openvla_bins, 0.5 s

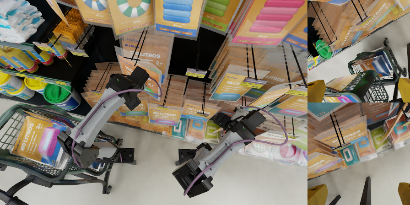R 371 104 760, 19 -7 98, 84 52 -13, 81. L -135 -31 727, -25 3 97, 64 75 15, 81. Camera 1736, -1 -42 -91

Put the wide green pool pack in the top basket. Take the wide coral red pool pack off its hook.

157 152 168 136 135 166 198 164 141 146 118 102 195 198
